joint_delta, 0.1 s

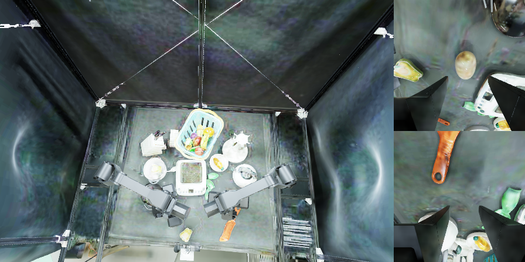R joints 15 109 83 -75 7 -61, -104 -169 71, 19 -12 -97, 10 99 -11, 44. L joints -16 113 91 -61 -5 141, -147 86 77, 3 -14 -99, 96 27 0, 62. Camera -264 -28 1331, 38 2 -93, 3 -100 -1

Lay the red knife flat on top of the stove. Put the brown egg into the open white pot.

R584497498524468717501
